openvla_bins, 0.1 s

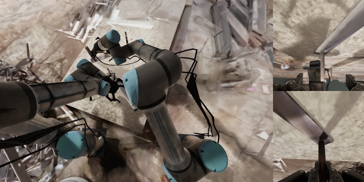R -347 -291 856, -72 8 69, -23 91 -34, 17. L -75 36 706, 76 61 20, 55 -78 28, 88. Camera 758, -5 -37 -93

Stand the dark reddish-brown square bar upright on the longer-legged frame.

128 128 128 128 128 128 0 128 128 128 128 128 128 255
